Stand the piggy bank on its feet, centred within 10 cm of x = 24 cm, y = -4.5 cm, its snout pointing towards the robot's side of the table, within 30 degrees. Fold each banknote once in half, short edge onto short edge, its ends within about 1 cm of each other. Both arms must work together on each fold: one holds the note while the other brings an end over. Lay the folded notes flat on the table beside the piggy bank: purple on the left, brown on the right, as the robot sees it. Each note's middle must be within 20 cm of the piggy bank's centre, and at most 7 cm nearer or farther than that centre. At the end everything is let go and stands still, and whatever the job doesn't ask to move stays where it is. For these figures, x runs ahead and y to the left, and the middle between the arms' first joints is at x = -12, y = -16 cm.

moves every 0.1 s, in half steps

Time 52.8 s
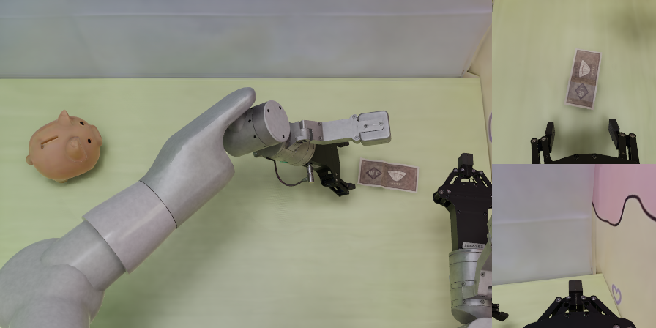C573 R577705316509509599600500491000e583696170 L542744324562578507510501400070e444678266

L542498504498490492500e529522488
L518500501498494496500
L506500498
hold
hold
L508506498
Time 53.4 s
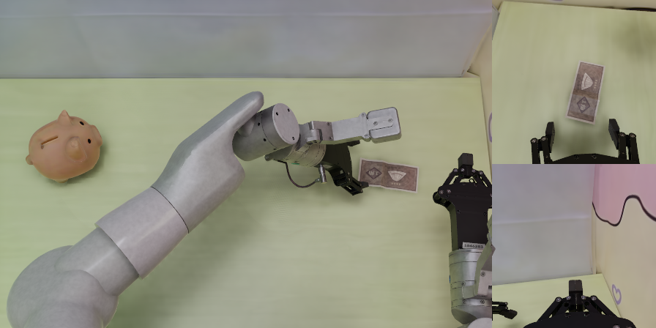C573 R577705316509509599600500491000e583696170 L546744325564576508513500401070e448681265

L516510499
L530520500
L538530500
L534534498502502502500
L524536497
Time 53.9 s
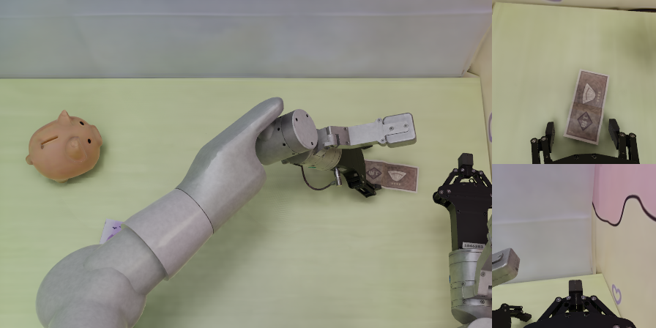C573 R577705316509509599600500491000e583696170 L553750325564577509513501401070e456681265

L512532497
L504526496
L500516498
L502510498
L502506498
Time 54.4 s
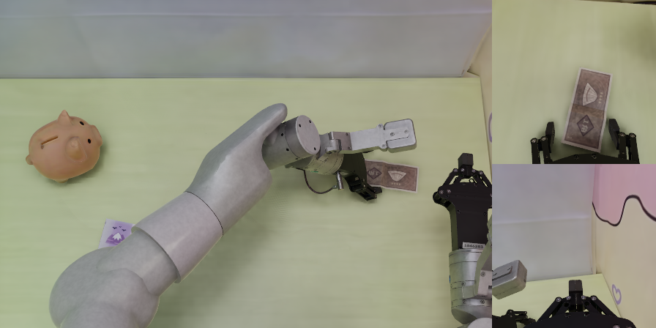C573 R577705316509509599600500491000e583696170 L554755325564577509513501401070e459681265

hold
L500502498500500500476
L500502498500500500476
L498504498500500500485e498492506
L496504498e498492506
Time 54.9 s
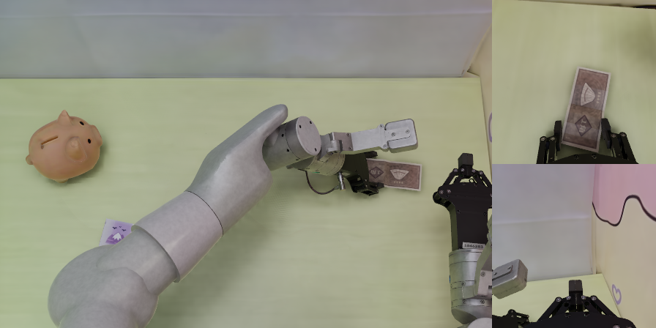C573 R577705316509509599600500491000e583696170 L555754325565576509513501401051e459681265

L494504500
L496504500
L496504500498500502506
L496504500
L496504500
